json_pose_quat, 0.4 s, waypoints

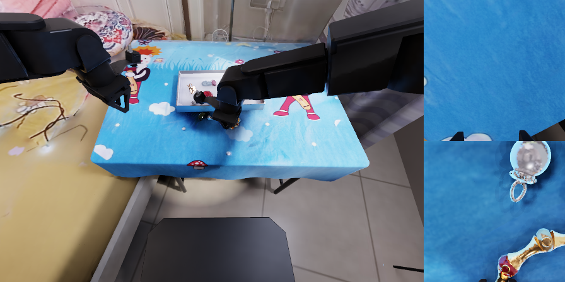R 539 -25 12, 0 0 -100, 93 -38 0, 10. L 523 262 123, 1 0 -100, -57 -82 0, 29. Base. Camera 217 26 469, 50 -1 -87, -1 -100 0
{"right": {"position": [0.539, -0.025, 0.012], "rotation": [0.002, -0.831, -0.557, 0.000], "gripper": 0.010}, "left": {"position": [0.523, 0.262, 0.123], "rotation": [0.000, 0.955, -0.298, 0.003], "gripper": 0.029}, "base": [0.000, 0.000, 0.000]}

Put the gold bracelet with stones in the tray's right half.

{"right": {"position": [0.538, -0.027, 0.013], "rotation": [-0.001, -0.831, -0.556, 0.007], "gripper": 0.003}, "left": {"rotation": [0.000, 0.955, -0.297, 0.002], "gripper": 0.030}}
